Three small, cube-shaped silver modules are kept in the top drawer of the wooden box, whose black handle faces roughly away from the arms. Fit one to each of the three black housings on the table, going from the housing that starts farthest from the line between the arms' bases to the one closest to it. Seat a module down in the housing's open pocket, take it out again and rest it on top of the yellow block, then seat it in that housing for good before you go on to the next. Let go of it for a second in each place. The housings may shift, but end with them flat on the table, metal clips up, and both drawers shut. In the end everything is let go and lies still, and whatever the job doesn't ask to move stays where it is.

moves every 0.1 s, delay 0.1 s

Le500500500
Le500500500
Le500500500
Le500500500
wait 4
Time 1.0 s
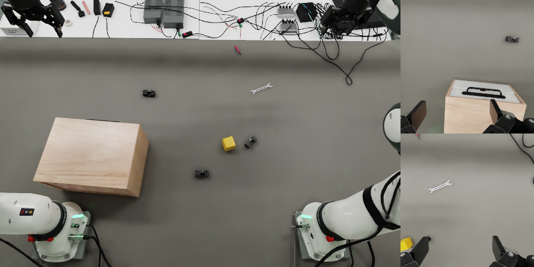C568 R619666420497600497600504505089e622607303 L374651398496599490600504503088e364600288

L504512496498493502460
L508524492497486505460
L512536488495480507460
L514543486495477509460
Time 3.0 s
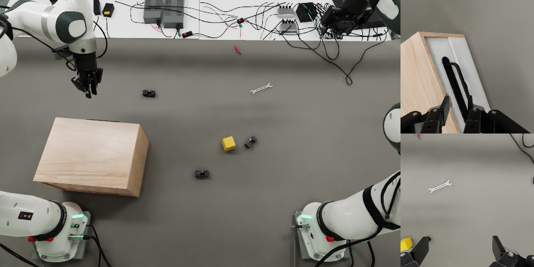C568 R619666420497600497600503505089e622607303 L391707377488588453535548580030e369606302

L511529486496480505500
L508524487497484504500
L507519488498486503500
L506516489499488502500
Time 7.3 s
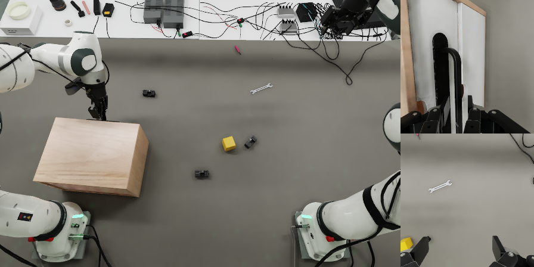C568 R619666420497600497600503505089e622607303 L393734362496584445506555584030e370608305

hold
hold
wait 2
L501500500500500500470
L501500500500500500470
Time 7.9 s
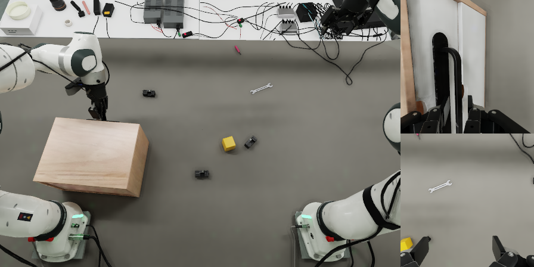C568 R619666420497600497600503505089e622607303 L394734362496584445506555584029e370608305

L501500501500500500471
L500500501500500500486
L500500500500500500489
L500500500500500500489
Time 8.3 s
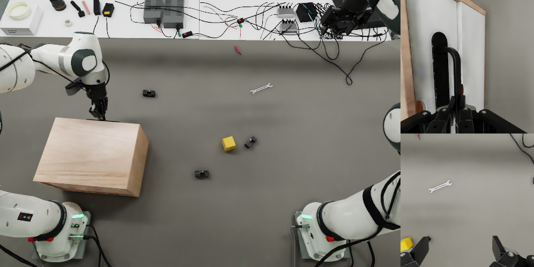C568 R619666420497600497600503505089e622607303 L394734362496584446506554584010e370608305

L500500500500500500489
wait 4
L501500506
L501500512
L502500523
L502500533
L503500547
L503500556
L503500547
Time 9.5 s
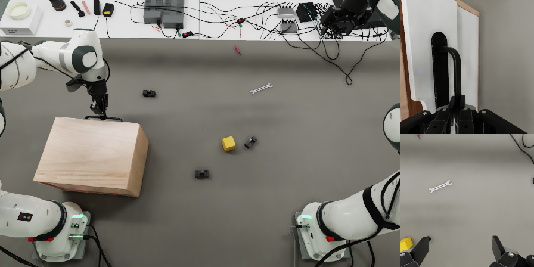C568 R619666420497600497600503505089e622607303 L394734368497585447505553584010e370610308

L503500550
L503500551
L503500548
L503500550
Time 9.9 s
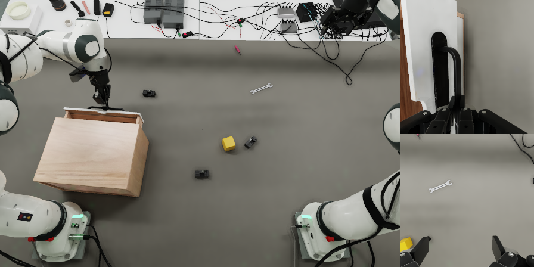C568 R619666420497600497600503505089e622607303 L395734380498585447505553585010e371615316

L503500549
L503500545
L503500540
L503500535
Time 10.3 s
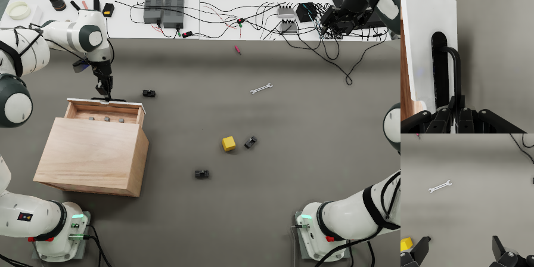C568 R619666420497600497600503505089e622607303 L396734391498585447505553584010e372622323

L502500529
L501500525
L501500520
L500500518
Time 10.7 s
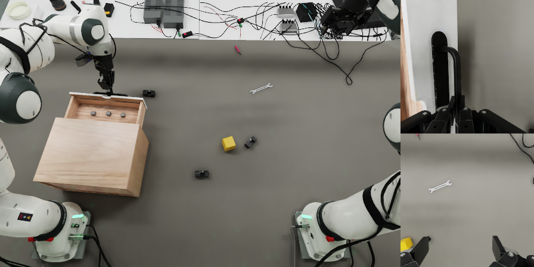C568 R619666420497600497600503505089e622607303 L397734397498584446506554584010e372628328

L500500517
L499500517
L499500517499502502490
L499500515499502502490
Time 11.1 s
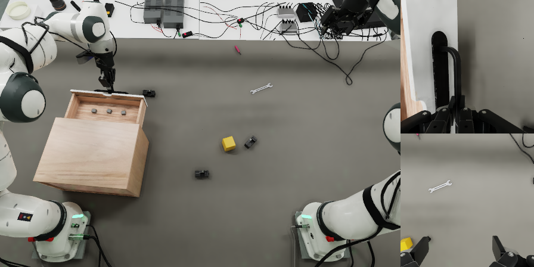C568 R619666420497600497600503505089e622607303 L397734400499584446506554584010e372631330

L499500512499502502490
L498500510499502502490
L498500508499502503490
L497500507499501503490
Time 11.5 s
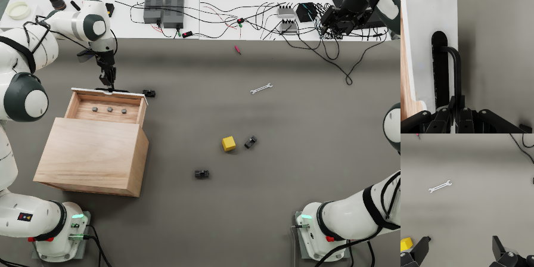C568 R619666420497600497600503505089e622607303 L397734402499584446506554584010e373632331

L497500506
L496500506
L496500506
L495500504
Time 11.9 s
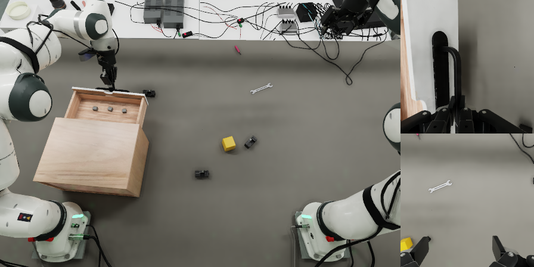C568 R619666420497600497600503505089e622607303 L398734403497583445507555583010e373634333

L495500502
L495500501
L496500500
L497500500
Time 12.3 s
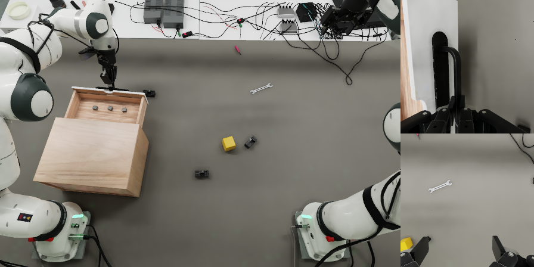C568 R619666420497600497600503505089e622607303 L397734404496584445506555583010e374635333

hold
hold
hold
hold
L500500499500500499520
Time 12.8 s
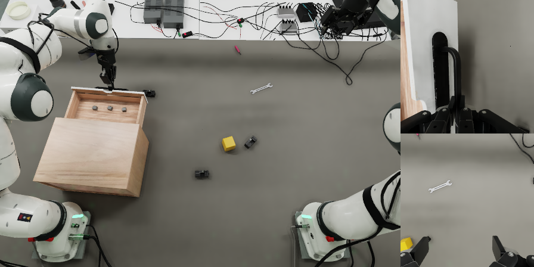C568 R619666420497600497600503505089e622607303 L397734404496584445505555583010e374635333

L500500499500500499520
L500500499500500499520
L501500499500500499512
L502500499
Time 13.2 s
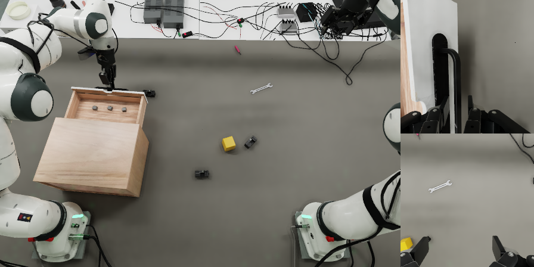C568 R619666420497600497600503505089e622607303 L396734404496584445505555584030e374635333

L502500498
L502500498
L502500498
L502500498
L502500498
L502500498
L502492503
L502484508
L502475512501505498500
L502468514501509497500
L502467513502516495500
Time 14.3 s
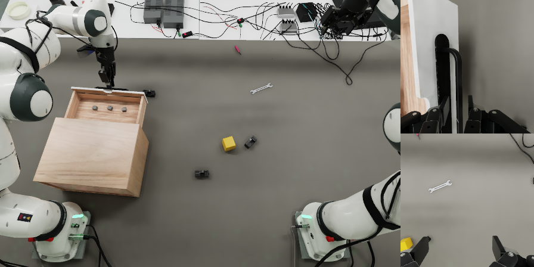C568 R619666420497600497600503505089e622607303 L397731405496584447507553584030e374635333

L500469510503521494500
L498473506504525494500
L497474501504527494500
L497476495504527494500
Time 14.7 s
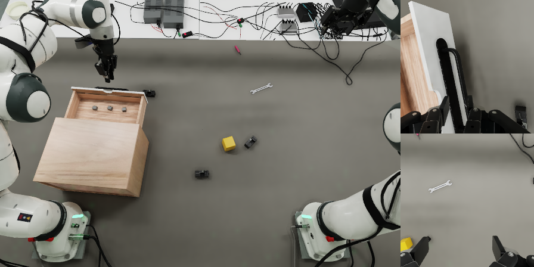C568 R619666420497600497600503505089e622607303 L398722408493587451526549583030e374632331

L496478490505527493500
L495482484505527493500
L494485480505527493500
L492489475505527494500
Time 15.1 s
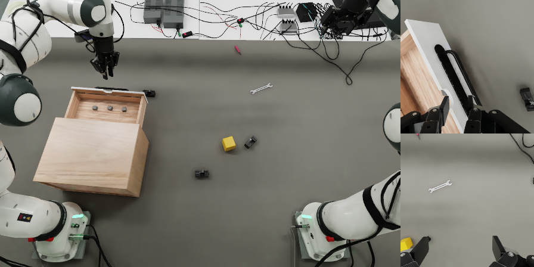C568 R619666420497600497600503505089e622607303 L399715407488590459550542576030e374625325

L492492473506527494500
L491495472506527493500
L491497471506527493500
L490498471505527493500
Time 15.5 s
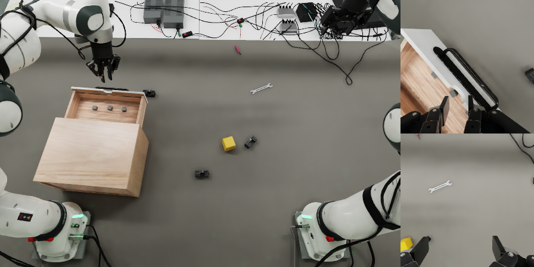C568 R619666420497600497600503505089e622607303 L399713401486593467571533562030e372615314

L490498472506527494500
L490498473506527494500
L491498473506526494500
L491499473506526494500
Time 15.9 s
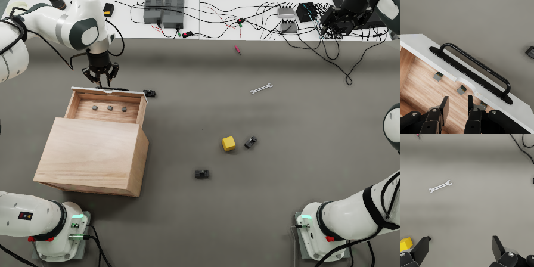C568 R619666420497600497600503505089e622607303 L398713392486596477589522540030e370606301

L492500474506526493500
L493503476506526493500
L495506476506526492500
L497510479506526491500
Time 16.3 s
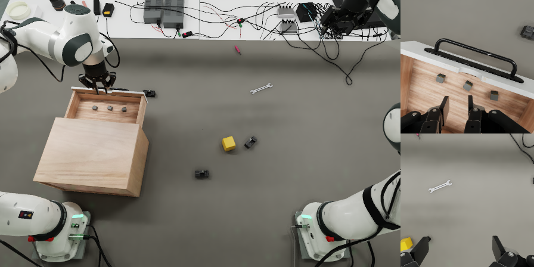C568 R619666420497600497600503505089e622607303 L396714386486598486597516519030e369602291

L500513482505525490500
L501516486505525490500
L501517491505524490500
L501512495503517492500
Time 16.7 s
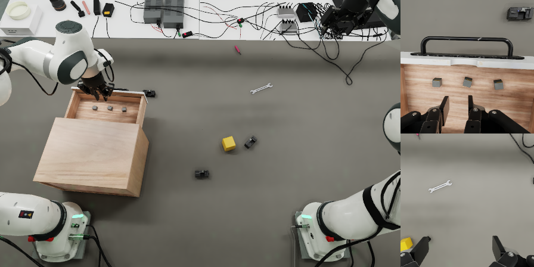C568 R619666420497600497600503505089e622607303 L396719381491599494599509493030e368599283

L501510498503515493500
L502508501502513493500
L503507503503513493500
L502505503502511494500
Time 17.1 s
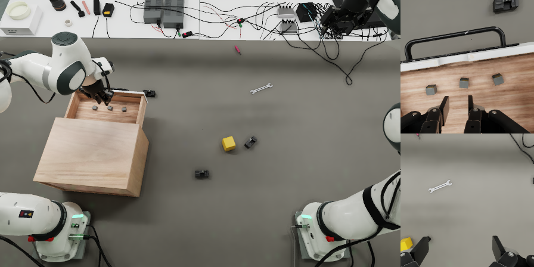C568 R619666420497600497600503505089e622607303 L396724380496600498597504477030e368599281

L501504503501507496500
L501504503501503497500
L501504504500501497500
L502505504500501497500
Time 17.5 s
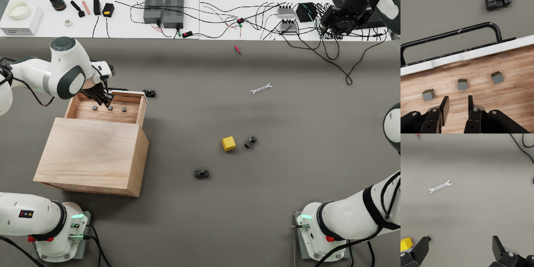C568 R619666420497600497600503505089e622607303 L396727379498600500595502470030e368599281

L502503505500501497500
L502502505
L502500506
L502500506
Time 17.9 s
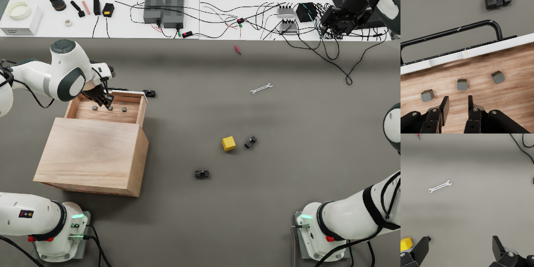C568 R619666420497600497600503505089e622607303 L395728379498600501595502470030e368599281

L502499506
L502499506
L502499506
L502499506
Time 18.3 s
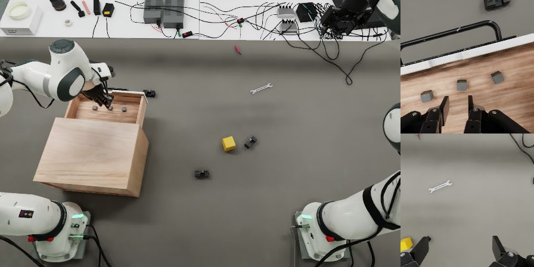C568 R619666420497600497600503505089e622607303 L396728379499600501595501470030e367599281

L502499505
L502500504
L502501503
L501501502
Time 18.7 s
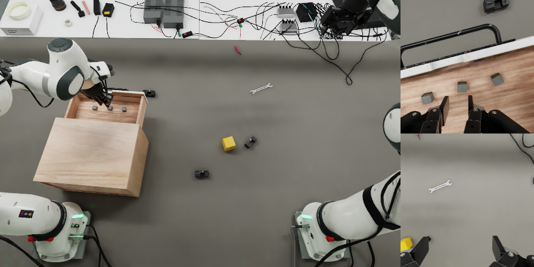C568 R619666420497600497600503505089e622607303 L396727380500600501595500470030e367599282

L501501501
hold
hold
L499499498
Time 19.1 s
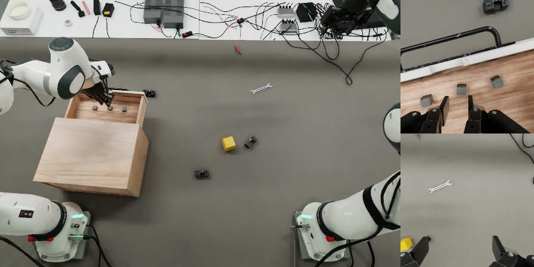C568 R619666420497600497600503505089e622607303 L396728381500600500595500470030e367599283

L499499498
L499499498
L499499498
L500499498
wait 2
L501504499
L501509499
L502514499
L502518499
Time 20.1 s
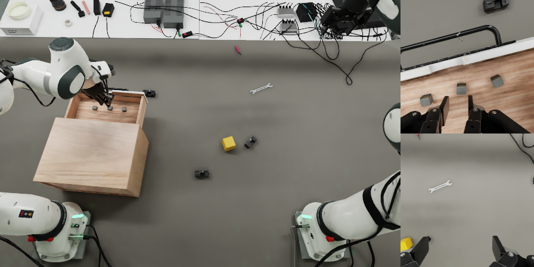C568 R619666420497600497600503505089e622607303 L396728381500600500595500470030e367599283

L502517499
L502517500
L502516500
L502514500
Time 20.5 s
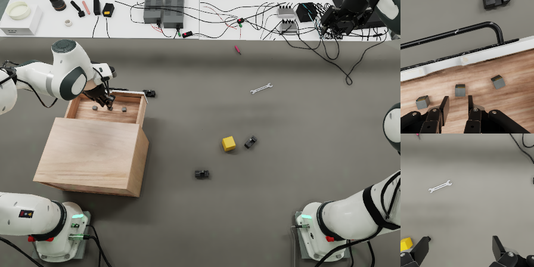C568 R619666420497600497600503505089e622607303 L396731380501600498595499470030e368600285

L501513500
L501513500
L501513500
L500512500
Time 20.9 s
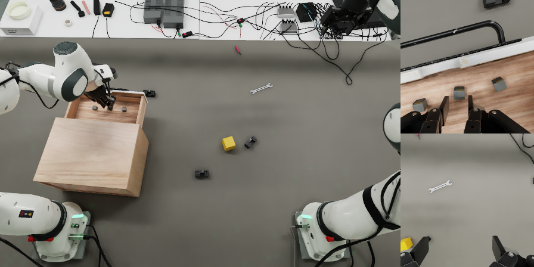C568 R619666420497600497600503505089e622607303 L397734380501600498595498470030e368600287

L500510500
L500508500
L500507500
L500506500
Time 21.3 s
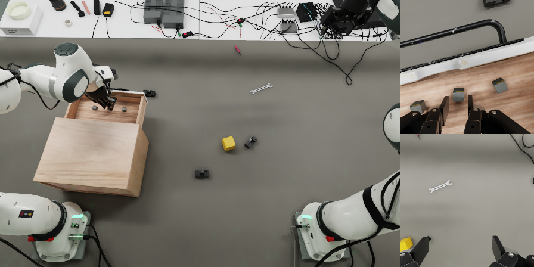C568 R619666420497600497600503505089e622607303 L397735381501600498595498470030e368600288

L500506499
L499504499
L500502499
hold
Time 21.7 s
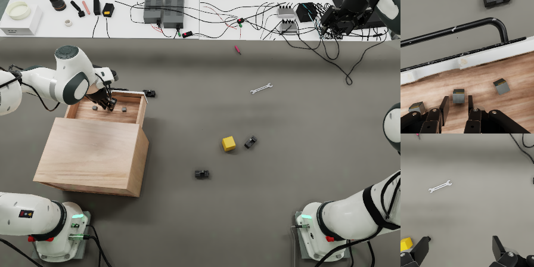C568 R619666420497600497600503505089e622607303 L396737380501600500595499469030e368600288

hold
hold
hold
hold
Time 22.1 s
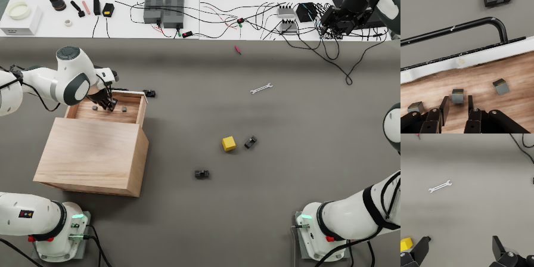C568 R619666420497600497600503505089e622607303 L397737380500600500595500470030e368600288

hold
L499499501500500500469
L499499501500500500469
L499499501500500500469
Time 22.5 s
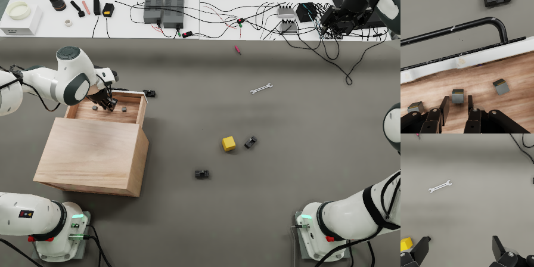C568 R619666420497600497600503505089e622607303 L397737380500600500595500470017e368600288

L499499501500500500483
L499499501500500500483
L499499501500500500483
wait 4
L499496500
L499492500
L499486499
L498480497
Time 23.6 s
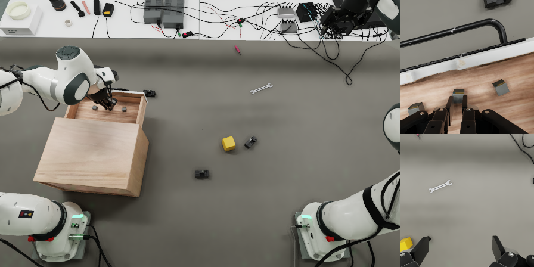C568 R619666420497600497600503505089e622607303 L397736381500600501595500470017e368600288

L498471496
L498464495
L501455497499498500490
L504448498499497499490
